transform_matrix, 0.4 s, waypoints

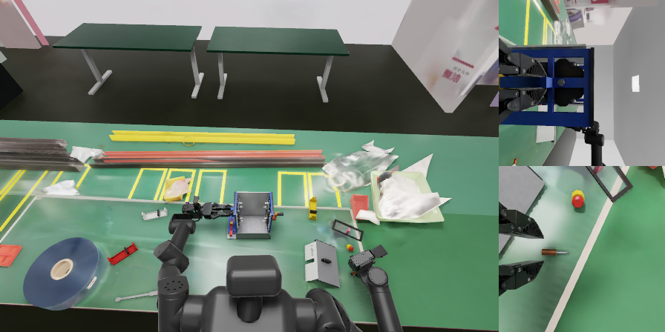R 272 -535 75, 12 -24 -96, -91 -42 -1, 37. L 523 113 192, 4 -100 5, -100 -4 0, 18. Camera -105 0 1324, 64 2 -77, 4 -100 1
right matrix: 0.405 -0.907 0.120 0.272 -0.875 -0.422 -0.236 -0.535 0.265 -0.010 -0.964 0.075; gripper: 0.037
left matrix: -0.001 -0.999 0.045 0.523 0.049 -0.045 -0.998 0.113 0.999 0.002 0.049 0.192; gripper: 0.018

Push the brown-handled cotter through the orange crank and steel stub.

right matrix: 0.390 -0.914 0.111 0.275 -0.882 -0.406 -0.239 -0.539 0.263 -0.005 -0.965 0.042
left matrix: 0.019 -0.999 0.042 0.519 0.032 -0.041 -0.999 0.113 0.999 0.020 0.031 0.183; gripper: 0.003
